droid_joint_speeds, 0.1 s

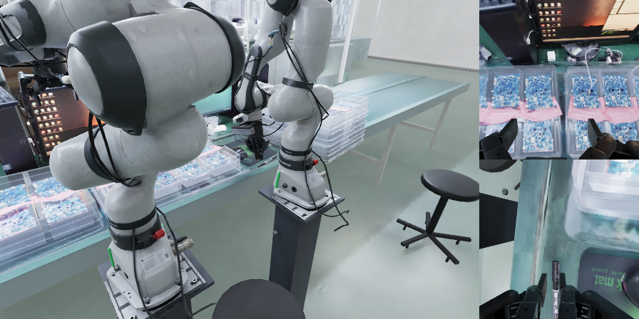R joints -4 -3 -5 -170 -10 152 -99, 245 -346 49, -25 -3 -97, 95 16 -26, 20. L joints 7 -64 4 -163 -2 128 11, 353 354 410, 50 0 -87, -1 -100 0, 89. Camera -581 424 647, 69 -54 -48, -62 -79 1

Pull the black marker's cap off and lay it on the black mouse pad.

[0.01, 0.15, -0.02, -0.01, -0.04, 0.18, 0.04, 0.78, 0.00, 0.00, 0.00, 0.00, 0.00, 0.00, 0.00, 0.00]
